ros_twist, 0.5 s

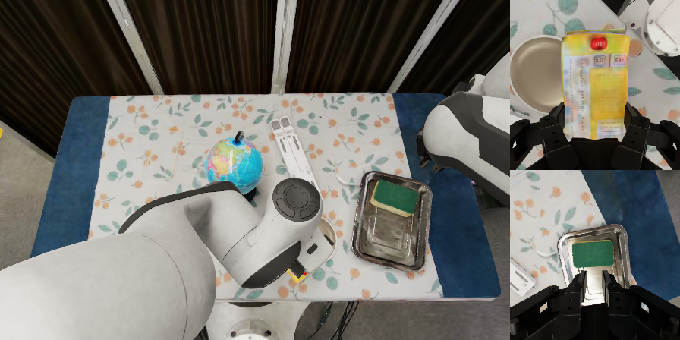R 471 -404 218, 1 0 -100, -44 -90 0, 20. L 325 -91 84, 0 -1 -100, -66 75 -1, 62. Camera 173 -35 845, 41 1 -91, 0 -100 -1

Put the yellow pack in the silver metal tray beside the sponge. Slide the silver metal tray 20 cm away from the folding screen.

right_twist: {linear: {x: 0.062, y: 0.039, z: 0.081}, angular: {x: 0.00, y: 0.00, z: -0.11}}
right_gripper: {position: 0.000}
left_twist: {linear: {x: 0.023, y: -0.233, z: -0.001}, angular: {x: 0.01, y: 0.01, z: 0.48}}
left_gripper: {position: 0.022}
